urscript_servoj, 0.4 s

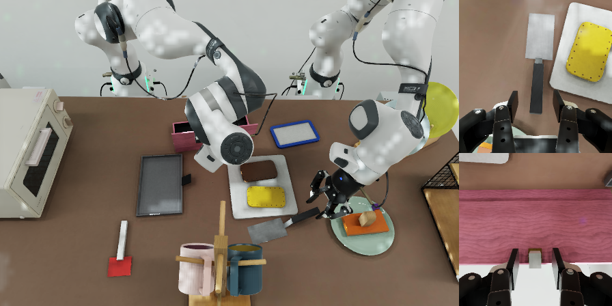R joints 33 44 -2 -60 18 62 25, 428 -39 139, -70 -12 -70, 16 -99 1, 38. L joints 29 27 -46 -111 -10 144 70, 655 243 77, 15 -43 -89, -94 -34 1, 50. Camera 1059 -28 894, -59 3 -81, 2 100 3
servoj([0.5701, 0.7739, -0.0384, -1.0430, 0.3156, 1.0824, 0.4394]) # right
rq_move(145) # right
servoj([0.5072, 0.4645, -0.7974, -1.9421, -0.1775, 2.5088, 1.2247]) # left
rq_move(110) # left

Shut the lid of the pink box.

servoj([0.5701, 0.7741, -0.0384, -1.0420, 0.3156, 1.0825, 0.4394]) # right
servoj([0.5466, 0.4892, -0.8496, -1.9301, -0.2119, 2.4967, 1.3238]) # left
rq_move(109) # left
